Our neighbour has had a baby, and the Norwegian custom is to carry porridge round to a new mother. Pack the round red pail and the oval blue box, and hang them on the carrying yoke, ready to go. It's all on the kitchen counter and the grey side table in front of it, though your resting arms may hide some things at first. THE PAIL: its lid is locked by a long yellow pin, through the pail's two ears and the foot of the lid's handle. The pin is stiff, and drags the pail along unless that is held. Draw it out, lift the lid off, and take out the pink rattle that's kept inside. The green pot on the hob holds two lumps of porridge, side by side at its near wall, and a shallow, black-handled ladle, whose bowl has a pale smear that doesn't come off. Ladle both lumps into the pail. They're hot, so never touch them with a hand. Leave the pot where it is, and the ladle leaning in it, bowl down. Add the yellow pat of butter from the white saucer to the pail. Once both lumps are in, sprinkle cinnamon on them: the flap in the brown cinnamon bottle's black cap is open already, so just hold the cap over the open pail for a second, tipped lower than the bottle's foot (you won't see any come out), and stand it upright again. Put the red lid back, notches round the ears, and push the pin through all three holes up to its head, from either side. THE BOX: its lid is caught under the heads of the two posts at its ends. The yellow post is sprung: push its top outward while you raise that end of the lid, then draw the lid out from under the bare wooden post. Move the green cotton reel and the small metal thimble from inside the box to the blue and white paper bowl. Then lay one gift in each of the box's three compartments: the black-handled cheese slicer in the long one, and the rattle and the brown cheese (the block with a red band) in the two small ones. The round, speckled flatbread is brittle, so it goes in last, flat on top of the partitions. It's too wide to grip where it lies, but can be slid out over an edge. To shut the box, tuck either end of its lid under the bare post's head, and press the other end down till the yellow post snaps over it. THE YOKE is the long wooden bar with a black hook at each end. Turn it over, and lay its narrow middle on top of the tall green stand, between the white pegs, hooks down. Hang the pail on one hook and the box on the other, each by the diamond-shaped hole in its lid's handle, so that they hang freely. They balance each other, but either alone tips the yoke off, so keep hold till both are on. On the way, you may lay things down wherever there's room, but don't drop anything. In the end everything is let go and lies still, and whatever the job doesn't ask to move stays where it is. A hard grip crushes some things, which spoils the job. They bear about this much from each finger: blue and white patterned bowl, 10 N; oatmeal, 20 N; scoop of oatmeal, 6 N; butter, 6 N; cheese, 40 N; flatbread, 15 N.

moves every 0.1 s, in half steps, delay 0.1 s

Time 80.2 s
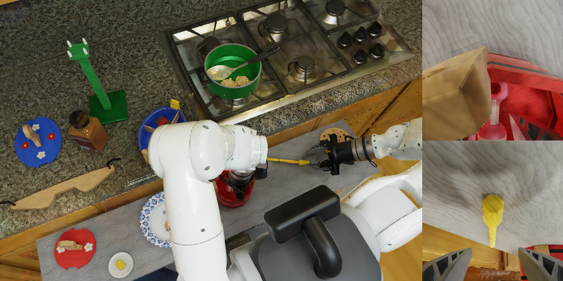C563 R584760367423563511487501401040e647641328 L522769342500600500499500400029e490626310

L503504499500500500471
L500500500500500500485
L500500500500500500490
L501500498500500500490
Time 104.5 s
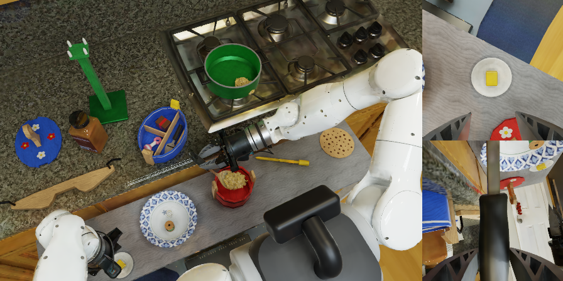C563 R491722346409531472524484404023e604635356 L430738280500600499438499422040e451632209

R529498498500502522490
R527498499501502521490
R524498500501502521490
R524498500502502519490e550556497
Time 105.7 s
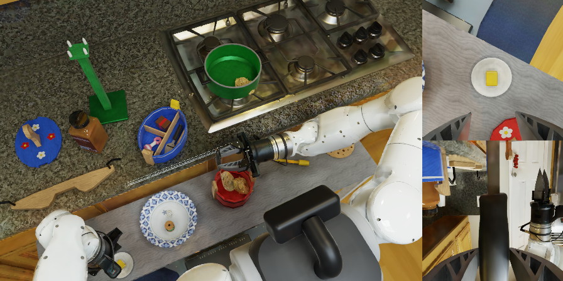C563 R504717345404496473527497404023e624658355 L430738280500600499438499422040e451632209

R479452503498500490490e539490474
R471440506500500487490
R463444503499500479490
R462458502498500477490
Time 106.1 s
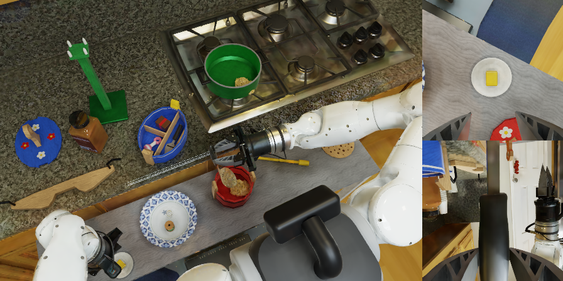C563 R500709346404505473527493404023e628654352 L430738280500600499438499422040e451632209

R462472502499500475490
R462486500498498472490
R461490499498498472490
R467494500499498475490
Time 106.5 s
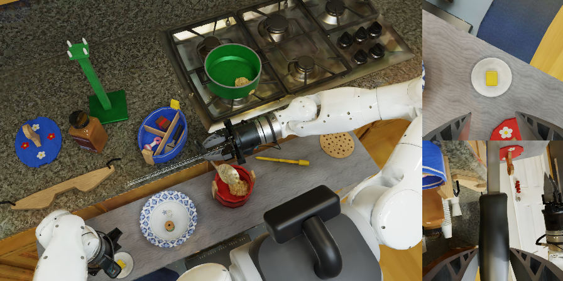C563 R492706347407523473524484404023e626646351 L430738280500600499438499422040e451632209

R473494501500498480490
R484494501501500489490
R493496501
hold
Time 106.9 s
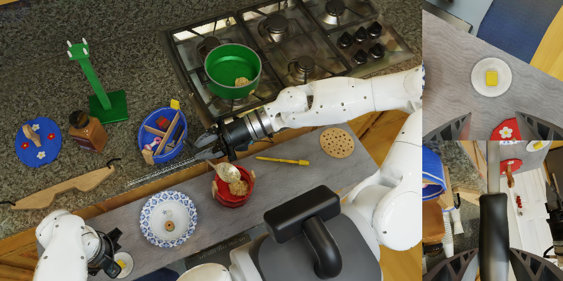C563 R488705347410534472523481404023e621640352 L430738280500600499438499422040e451632209

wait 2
R499488515500502500490
R501478531500506500490
R503458568502512501490
R506444589502516501490
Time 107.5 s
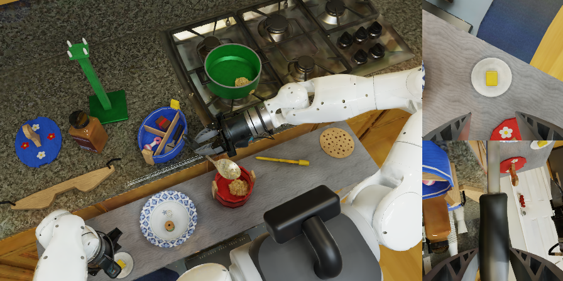C563 R488702351410534475520481404023e622639351 L430738280500600499438499422040e451632209

R506432609501518503490
R507430612501520503490
R507430616502522501490
R509430613502520501490
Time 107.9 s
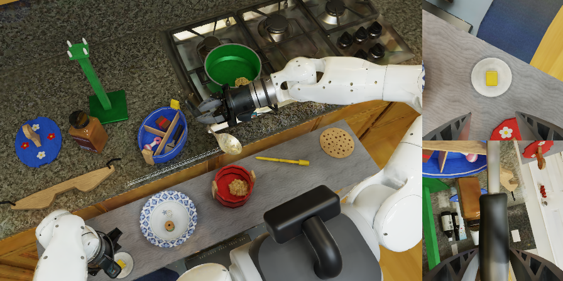C563 R489690372407534487507480402023e624637349 L430738280500600499438499422040e451632209

R509434617502520501490
R508440619502520501490e477476502
R507450621502522501490e469478505
R509462626503522499490
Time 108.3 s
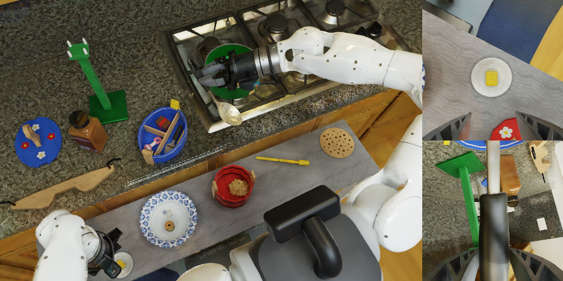C563 R491677395406533500493481402023e621634349 L430738280500600499438499422040e451632209

R512474629503522499490
R509480630500522500490
R510488629500524500490
R510494629501524498490
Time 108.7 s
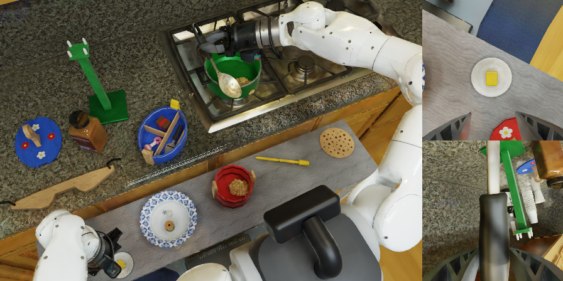C563 R493672421407534515478481404023e613633352 L430738280500600499438499422040e451632209

R510500629501522498490
R510502629502522501490
R508504614500520500490
R506504598500518500490e432526521
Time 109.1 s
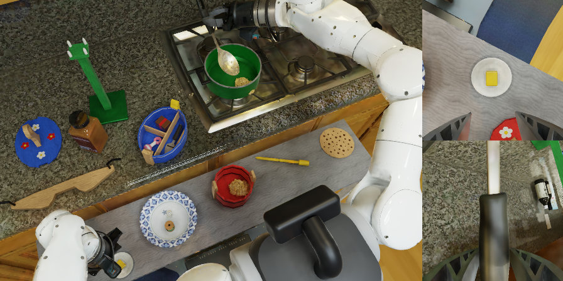C563 R495672446411534530463481409023e602636357 L430738280500600499438499422040e451632209

R503502568502512501490
R505506545501508498490
R505504522
R501500507
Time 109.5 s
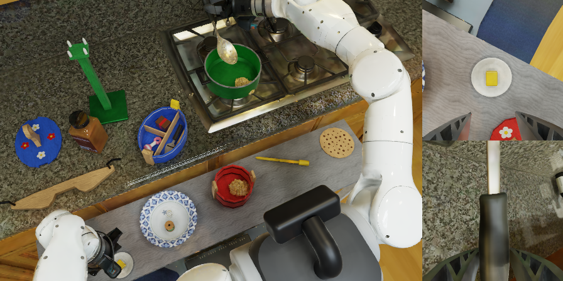C563 R495672459413534536456481412023e593640360 L430738280500600499438499422040e451632209

hold
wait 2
R500520500504500502490
R500540500505500504490
R503562499504500506490
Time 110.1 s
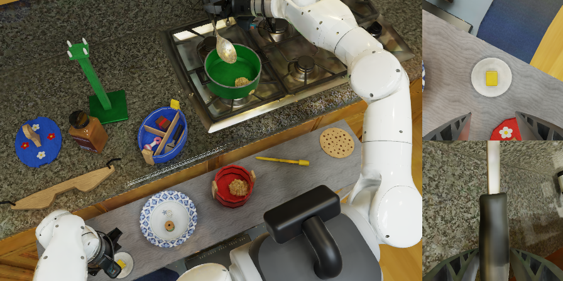C563 R495674459413532537456483412023e593642361 L430738280500600499438499422040e451632209

R503566499504500506490
R504560497503498504490
R504552497
R504542500502500501490
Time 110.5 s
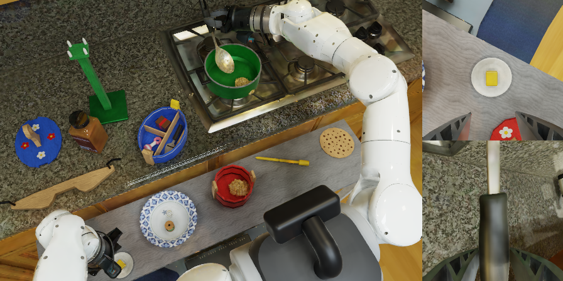C563 R495687459411528537457483411023e594647362 L430738280500600499438499422040e451632209

R504538500
R511530492
R517520484
R525508481
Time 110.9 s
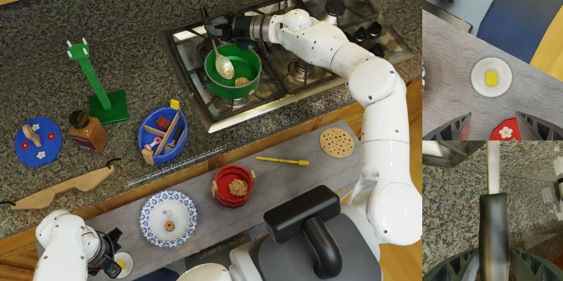C563 R497693457412528538457483411023e597649362 L430738280500600499438499422040e451632209

R525500476
R525500476
R525500476e528474489
R525500476498500499490e526474488
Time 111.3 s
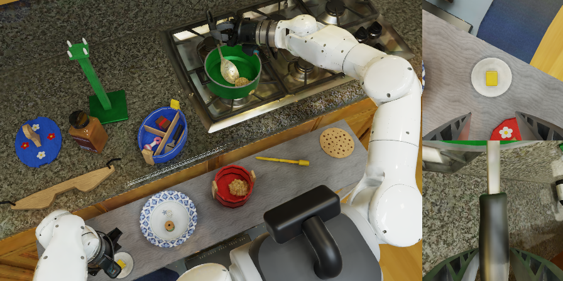C563 R501693453411527538457483411023e603646360 L430738280500600499438499422040e451632209

R525504476
R525502476
R525502476
R522502482499502497490
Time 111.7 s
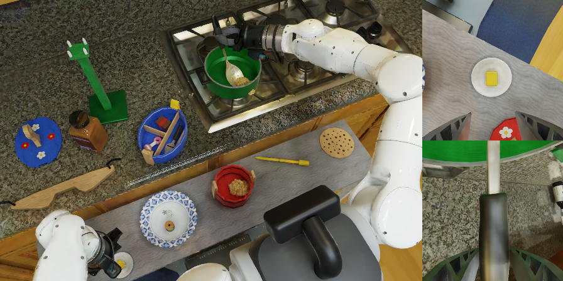C563 R505693448412528537457483411023e608642358 L430738280500600499438499422040e451632209

R518504486495502496490
R506510501491502491490
R497514516486506487490
R491512524485506486490
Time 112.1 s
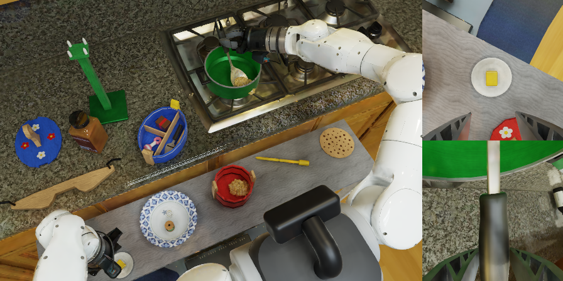C563 R508695447414535537454480413023e609640357 L430738280500600499438499422040e451632209

R489512523485506486490
R495514529486512487490
R501516531484516488490
R509516533483520490490
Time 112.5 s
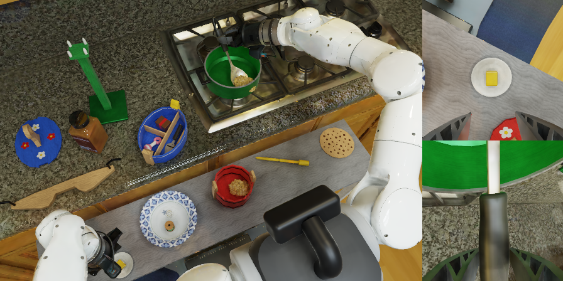C563 R507699452421547538446475420023e602639358 L430738280500600499438499422040e451632209

R514514535485522490490
R516514532485522490490
R515514534485524490490
R516512532485524490490
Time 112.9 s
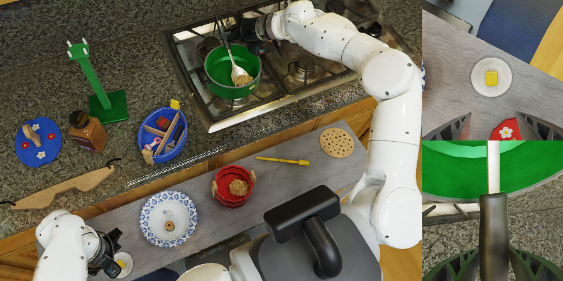C563 R510702459431558544432470433023e597639359 L430738280500600499438499422040e451632209

R519510531485524490490
R524494529487524494490
R528482524491526496490
R534472521490528498490
